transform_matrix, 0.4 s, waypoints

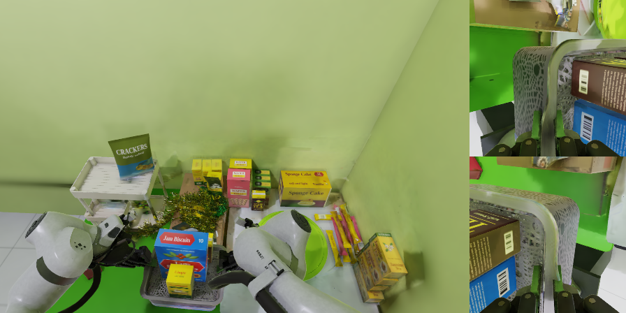R 257 101 253, -7 60 -80, 2 -80 -60, 16. L 259 331 270, 7 -58 -81, 6 -81 58, 16. Camera -44 60 1073, 70 1 -71, 3 -100 1
right matrix: 0.997 0.022 -0.068 0.257 0.059 -0.799 0.598 0.101 -0.041 -0.601 -0.799 0.253; gripper: 0.016
left matrix: 0.996 0.059 0.071 0.259 0.089 -0.812 -0.576 0.331 0.024 0.580 -0.814 0.270; gripper: 0.016

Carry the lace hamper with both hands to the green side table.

right matrix: 1.000 0.016 -0.001 0.253 0.014 -0.805 0.594 0.132 0.009 -0.594 -0.805 0.202; gripper: 0.000
left matrix: 1.000 0.018 0.013 0.246 0.022 -0.793 -0.609 0.361 0.000 0.609 -0.793 0.203; gripper: 0.000
